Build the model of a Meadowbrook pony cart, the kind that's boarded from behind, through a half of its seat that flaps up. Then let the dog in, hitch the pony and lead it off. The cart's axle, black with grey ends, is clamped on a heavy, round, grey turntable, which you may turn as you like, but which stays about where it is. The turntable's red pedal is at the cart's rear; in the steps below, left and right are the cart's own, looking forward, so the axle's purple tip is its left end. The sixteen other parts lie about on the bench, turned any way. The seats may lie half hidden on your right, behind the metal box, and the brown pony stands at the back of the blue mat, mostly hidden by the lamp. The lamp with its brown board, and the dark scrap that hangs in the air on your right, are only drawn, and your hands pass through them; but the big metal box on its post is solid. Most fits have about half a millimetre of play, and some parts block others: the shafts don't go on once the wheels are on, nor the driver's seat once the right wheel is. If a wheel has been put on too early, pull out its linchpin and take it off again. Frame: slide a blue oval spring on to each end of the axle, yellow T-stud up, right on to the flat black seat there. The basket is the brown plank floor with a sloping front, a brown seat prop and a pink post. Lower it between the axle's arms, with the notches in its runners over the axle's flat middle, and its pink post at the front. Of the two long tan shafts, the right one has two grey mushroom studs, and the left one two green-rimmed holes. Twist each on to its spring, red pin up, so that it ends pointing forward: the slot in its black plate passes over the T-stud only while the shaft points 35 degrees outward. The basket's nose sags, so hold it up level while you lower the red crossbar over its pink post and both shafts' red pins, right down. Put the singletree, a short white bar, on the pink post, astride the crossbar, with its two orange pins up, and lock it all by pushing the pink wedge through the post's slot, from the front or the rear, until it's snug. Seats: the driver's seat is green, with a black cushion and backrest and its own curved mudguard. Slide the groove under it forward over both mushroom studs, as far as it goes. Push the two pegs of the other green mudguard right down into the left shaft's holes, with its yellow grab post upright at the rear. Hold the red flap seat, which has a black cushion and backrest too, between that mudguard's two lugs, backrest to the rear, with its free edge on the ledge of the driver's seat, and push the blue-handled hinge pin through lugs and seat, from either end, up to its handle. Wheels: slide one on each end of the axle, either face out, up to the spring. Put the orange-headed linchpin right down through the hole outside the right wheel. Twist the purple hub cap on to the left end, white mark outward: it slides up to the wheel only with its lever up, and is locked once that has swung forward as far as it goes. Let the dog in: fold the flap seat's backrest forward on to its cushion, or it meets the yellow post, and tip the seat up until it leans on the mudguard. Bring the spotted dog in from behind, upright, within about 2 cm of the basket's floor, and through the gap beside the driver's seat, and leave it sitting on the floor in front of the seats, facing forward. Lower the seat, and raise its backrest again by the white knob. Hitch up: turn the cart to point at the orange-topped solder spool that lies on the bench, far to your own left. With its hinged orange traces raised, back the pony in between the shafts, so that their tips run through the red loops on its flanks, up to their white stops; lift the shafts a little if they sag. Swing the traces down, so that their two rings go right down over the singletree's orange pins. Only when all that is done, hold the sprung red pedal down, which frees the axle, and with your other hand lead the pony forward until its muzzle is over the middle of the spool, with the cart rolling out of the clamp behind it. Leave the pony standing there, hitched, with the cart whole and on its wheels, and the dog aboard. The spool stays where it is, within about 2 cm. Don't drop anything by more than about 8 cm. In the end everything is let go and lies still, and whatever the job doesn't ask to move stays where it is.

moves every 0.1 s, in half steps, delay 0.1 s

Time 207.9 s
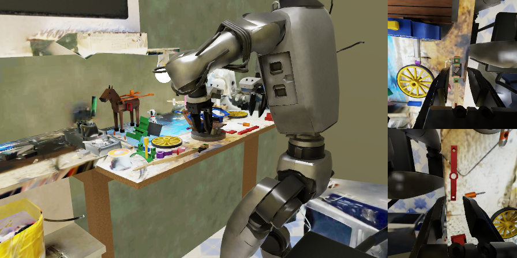C517 R552565498482597481428501569027e591493520 L509565451515597518577500436029e497516404

hold
hold
hold
hold
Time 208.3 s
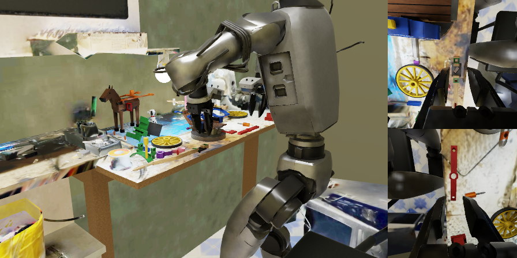C517 R552565498482597481428501569027e591493520 L509566451515597518577500436029e497517404

L499508504
L501516504
L501520504
L500520502
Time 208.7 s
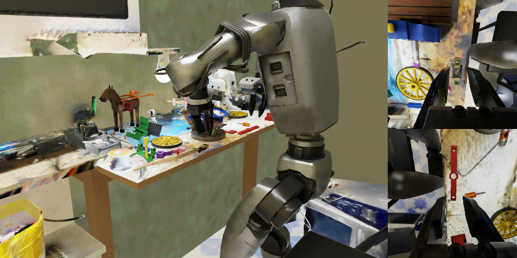C517 R552565498482597481428501569027e591493520 L509567452514597519577501436029e498518404

L500518500
L500518498
L500516498
L500514500
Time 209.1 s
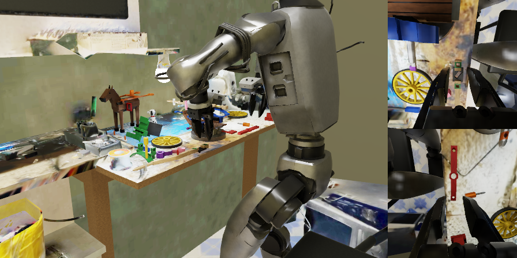C517 R552565498482597481428501569027e591493520 L509570452514597518577501436029e498519405

L502512500
L502512500
L500512498
L500512498
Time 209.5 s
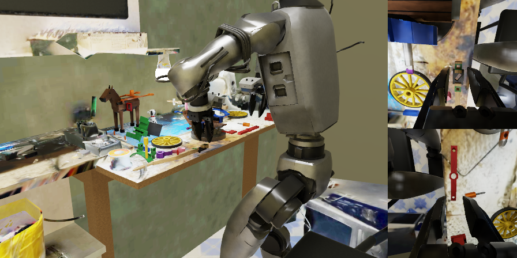C517 R552565498482597481428501569027e591493520 L509571453514597518577501436029e498520405

L500510498
L500508500
L502508498
L502510498
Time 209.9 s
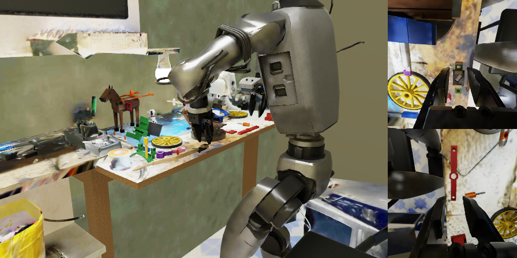C517 R552565498482597481428501569027e591493520 L509572453514597518577501436029e499520405

L502510498
L500512498
L500512498
L500512498
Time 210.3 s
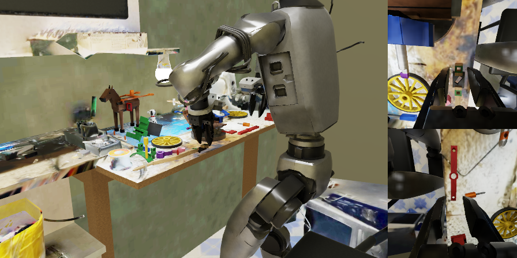C517 R552565498482597481428501569027e591493520 L509574453514597518577501436029e499521405

L502510500
L502508498
L502504498
hold
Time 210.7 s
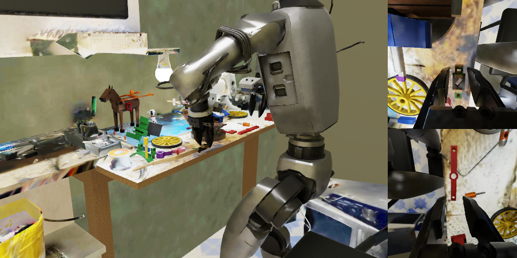C517 R552565498482597481428501569027e591493520 L509575453514597518577501436029e499522405

hold
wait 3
L500502498498500500471
L500502498498500500471
L500502498500500500484
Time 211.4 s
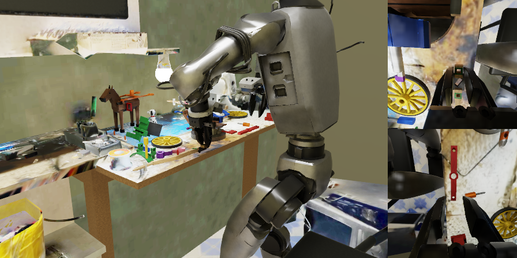C517 R552565498482597481428501569027e591493520 L509575453514597518577501436013e499522405

L498500500500498502487
L500500500500498500487
L500500500500500500487
hold
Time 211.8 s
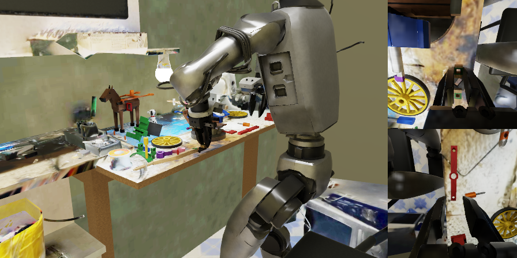C517 R552565498482597481428501569027e591493520 L509575453514597518577501436013e499522405

hold
hold
hold
L498490498
L498478498
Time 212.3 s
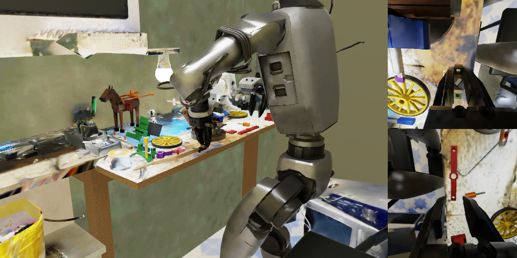C517 R552565498482597481428501569027e591493520 L509575453514597518577501436013e499521405

L500466500
L501460504500500498490
L502474502
L499476496497502495490
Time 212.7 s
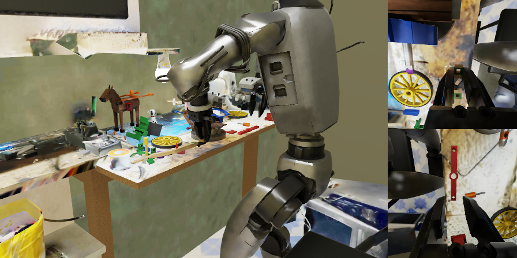C517 R552565498482597481428501569027e591493520 L509570453514597518577501436013e498519405

L496474491493502492490
L492466490493504492490
L494466490494504490490
L492468490492504490490
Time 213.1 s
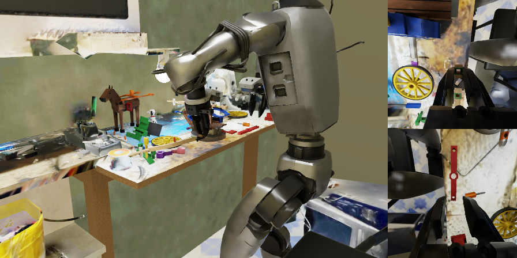C517 R552565498482597481428501569027e591493520 L508566451518598513576495435013e496516405

L491466492492504488490
L493476494495502493490
L497474497497506493490
L500470502499510494490
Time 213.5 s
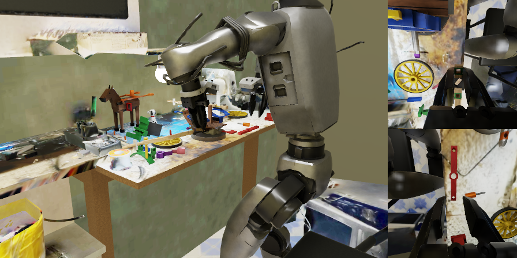C517 R552565498482597481428501569027e591493520 L507561449523597508573488433013e495511405

L498464502499514494490
L500464502499514494490
L498466502501514496490
L502468509504522499490
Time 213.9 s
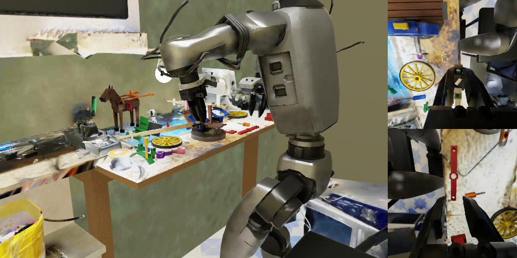C517 R552565498482597481428501569027e591493520 L507556449527596505567485427013e494508405

L505472515508532502490
L509476523511540504490e491478514
L511484523511542506490e490480516
L516488520509542504490
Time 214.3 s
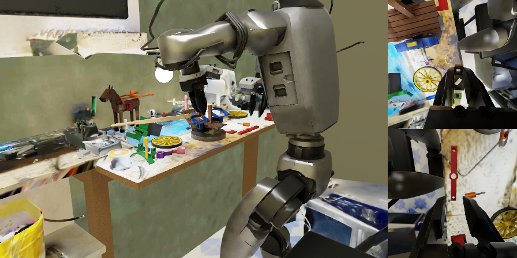C517 R552565498482597481428501569027e591493520 L507551452525597505553490416013e493506406

L521492519508542502490
L514484521509540498490
L507478524510538494490
L500480518506528493490e493482513
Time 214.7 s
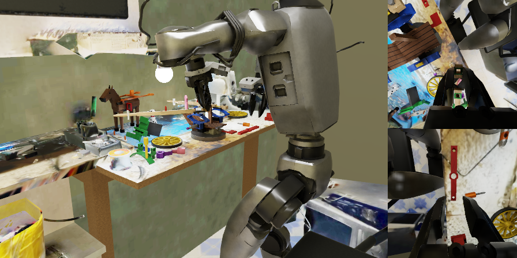C517 R552565498482597481428501569027e591493520 L511549455527596503527495404013e491504410

L499484524507526497490e491482521
L501490525504528499490
L503496525503526497490
L498498526502524500490
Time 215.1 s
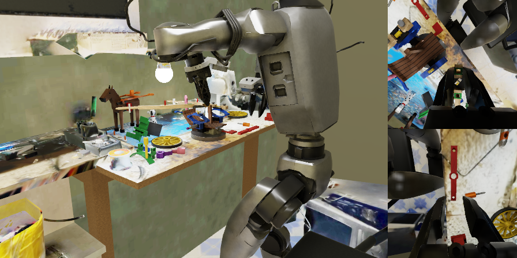C517 R552565498482597481428501569027e591493520 L511547459529596501510498401013e490503413

L495500525503522503490
L495502525503520505490e494486529
L495502523503518505490e495480525
L499502516502512502490
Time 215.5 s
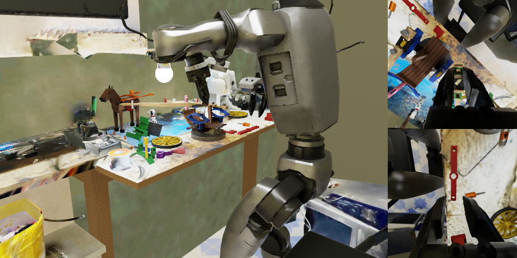C517 R552565498482597481428501569027e591493520 L511547463526596499499499400013e489503417

L504506511500508498490
L501502516502506498490
L500502520504506501490
L500500520504506501490e498484518
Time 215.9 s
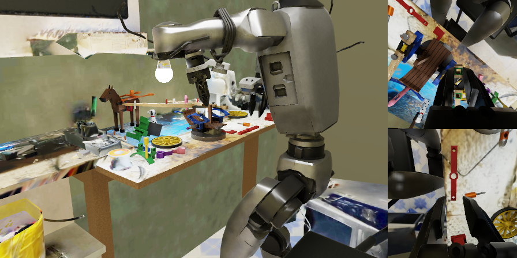C517 R552565498482597481428501569027e591493520 L511549464527596496492498400013e489502420

L498498518504506501490e497480516
L501500515
L504504511501502496490
L503498515502504498490
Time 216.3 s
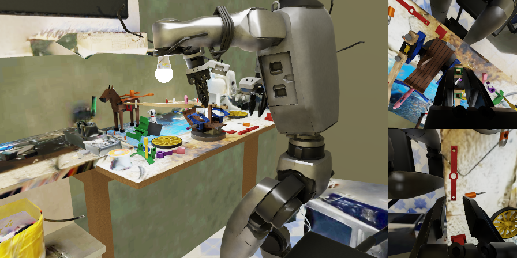C517 R552565498482597481428501569027e591493520 L511550466526596496489499401013e489500423

L501496515
L499496514504504501490
L499496516e499482512
L499496516504504501490e499480512
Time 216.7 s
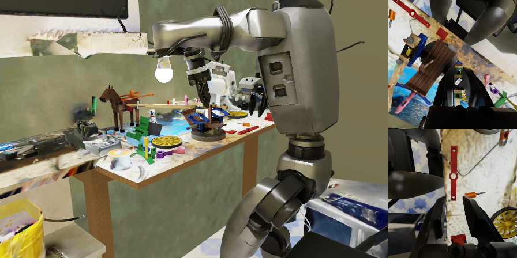C517 R552565498482597481428501569027e591493520 L512551468526597496486500401013e489500424

L501498513
L504500511501502496490
L501498515502502498490
L501496516504504499490
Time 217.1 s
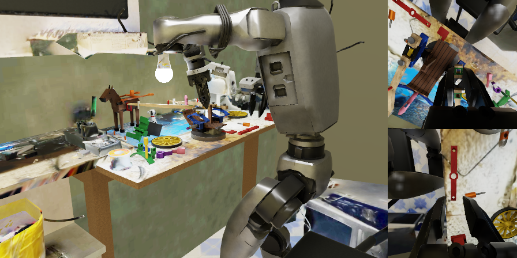C517 R552565498482597481428501569027e591493520 L512551468526596495484499401013e489499426

L501496515
L499496514
L499494512
L498494510e501488506
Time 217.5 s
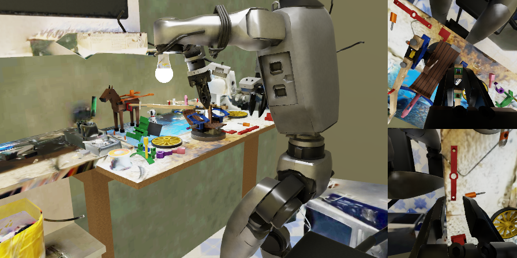C517 R552565498482597481428501569027e591493520 L512552469527596495483500402013e489499427

L498494510e501486504
L498494508
L501494506
L500492508
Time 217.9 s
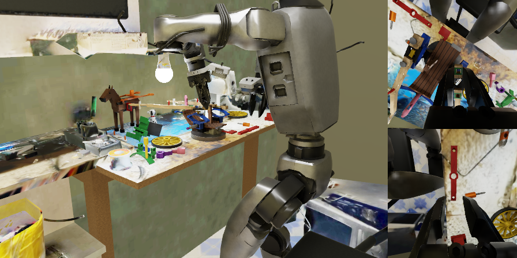C517 R552565498482597481428501569027e591493520 L512552469526596495482500402013e489498427

L500490508
L498490510
L498490510
L498492510
L500492508
L500492508
L498492508
L498492510
L497488514504500501490
L496484518506500499490
L497484516506500499490
L497486514
L500488510
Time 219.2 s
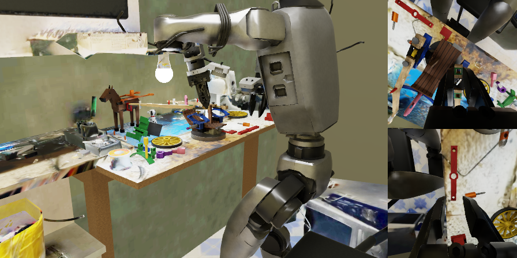C517 R552565498482597481428501569027e591493520 L512552470526596496482501402013e489498428

L500492508
L500492508
L499494506502500500490
L501496504
L501496504
L501494504
L501494504e501488504
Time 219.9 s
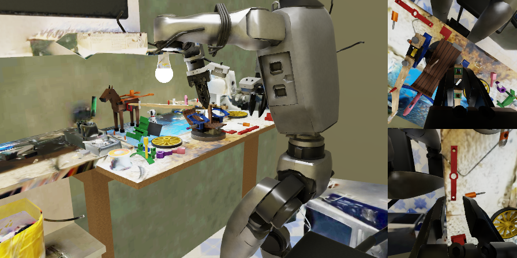C517 R552565498482597481428501569027e591493520 L512552470526596496482501402013e489498427

L501494506
L501494506
L503494507
L500492508
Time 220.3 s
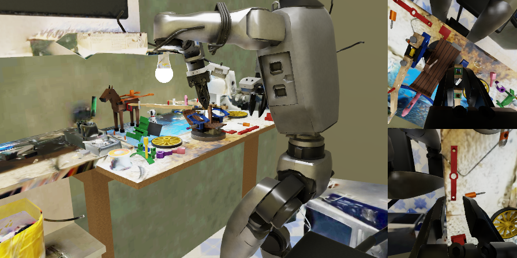C517 R552565498482597481428501569027e591493520 L512552470526596495482500402013e489497428

L500492508
L500492508
L500492508
L500492508
L500492508
L500492508
L500492508
L500490510
L499488512502498500490
L500490510
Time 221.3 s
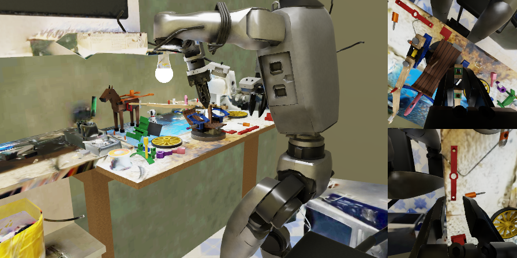C517 R552565498482597481428501569027e591493520 L512551471526596496482501402013e489497428

L499494506
L498498502
L498500500
L498502498
L499504496
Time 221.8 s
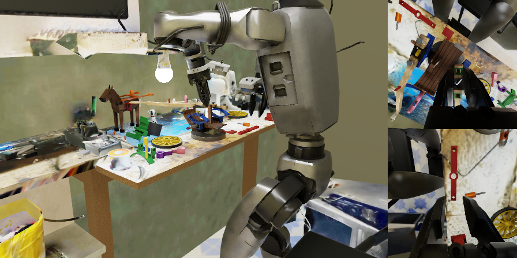C517 R552565498482597481428501569027e591493520 L512551471526596497483501402013e489496428

L499504496
hold
hold
hold
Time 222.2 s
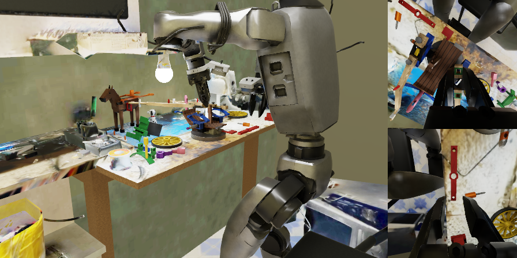C517 R552565498482597481428501569027e591493520 L512551471526596497483501401013e489496428

hold
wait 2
L500502500
L500504502504500499490
L500506502506500499490
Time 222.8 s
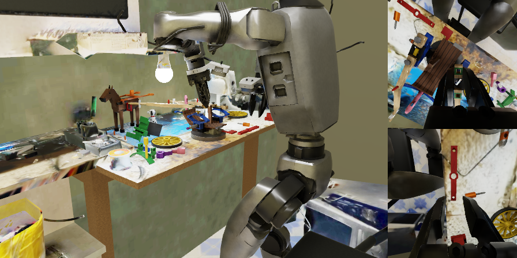C517 R552565498482597481428501569027e591493520 L512551471526596497483502401013e489497427

L500508502509500498490
L502508502507500497490
L500504500
hold
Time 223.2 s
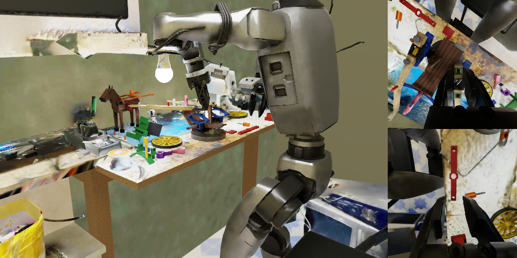C517 R552565498482597481428501569027e591493520 L512553471528596501484506401013e489497426

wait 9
L500502502
L500504500
L500506502502500498490
L500506502
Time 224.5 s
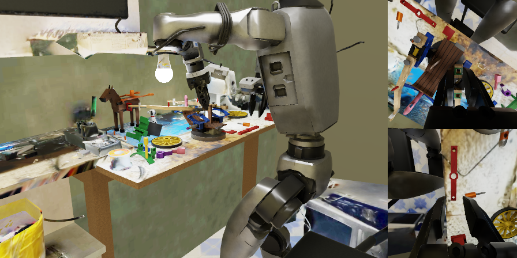C517 R552565498482597481428501569027e591493520 L512553471528596501484506402013e489498426

L500506502
L498506502
L498508500
L498508500
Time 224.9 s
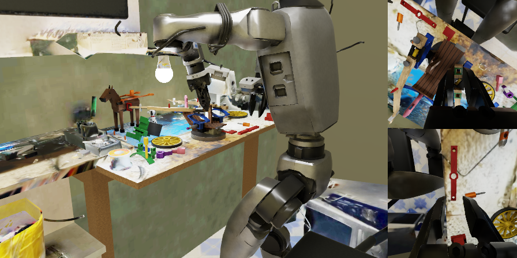C517 R552565498482597481428501569027e591493520 L512554471529596502483507402013e489498426

L500508500
L500510502
L500508502
L500506502
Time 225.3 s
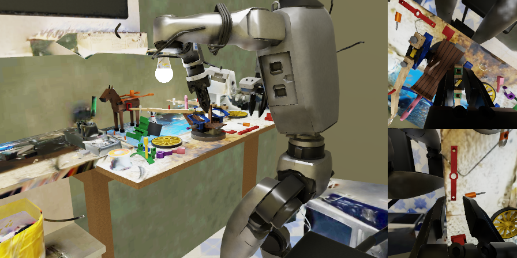C517 R552565498482597481428501569027e591493520 L512555471528596502483507402013e489499426

L500504500
L500504500
L500504500
L500504500
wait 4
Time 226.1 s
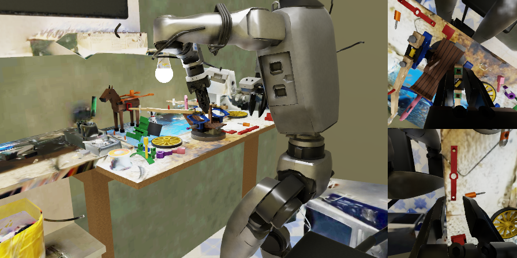C517 R552565498482597481428501569027e591493520 L512555471528596502483507402013e489499426

hold
hold
hold
hold
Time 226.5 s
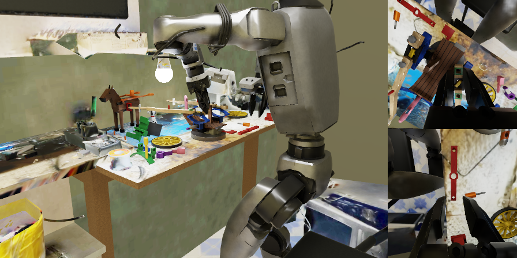C517 R552565498482597481428501569027e591493520 L512555471529596502483507402013e489499426

hold
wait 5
L500500500500506500490
L498500498500514498490
L497502495500520498490
